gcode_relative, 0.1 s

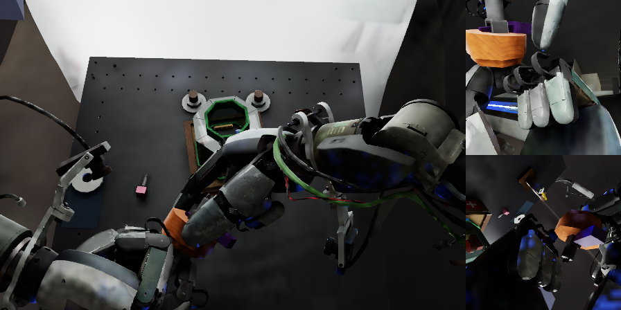R 343 27 205, -24 97 10, -60 -23 77, 68, tips 37 118 69, 41 25 77, 23 74 2, 36 73 -13, 47 71 -29. L 308 48 186, 28 -49 -82, -66 -72 21, 24, tips 34 -95 76, 32 -43 79, 25 -73 17, 41 -70 5, 56 -67 -8. Camera 165 -14 701, 46 -1 -89, -2 -100 0

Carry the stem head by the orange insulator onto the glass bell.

T1 G91 G1 X-1.8 Y0.0 Z-1.9 A0.0 B0.0 C0.0 S73.6
T2 G91 G1 X0.0 Y0.0 Z0.0 A0.0 B0.0 C0.0 S0.0
